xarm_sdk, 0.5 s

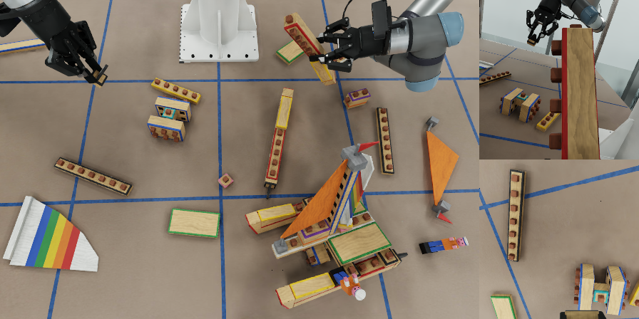R 378 -286 252, 21 32 -93, -96 24 -13, 31. L 277 241 213, -13 -93 -34, -97 5 25, 44. Camera 851 -9 816, -41 6 -91, 5 100 5
right.set_servo_cartesian([377.9, -285.8, 251.8, -171.8, 20.6, -100.9])
right.set_gripper_position(303)
left.set_servo_cartesian([277.2, 240.8, 213.3, 144.2, -65.0, -59.6])
left.set_gripper_position(426)

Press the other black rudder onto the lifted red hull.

right.set_servo_cartesian([356.7, -84.1, 301.9, -181.9, 54.3, -105.4])
right.set_gripper_position(0)
left.set_servo_cartesian([277.2, 239.2, 214.1, 143.8, -65.1, -59.3])
left.set_gripper_position(41)
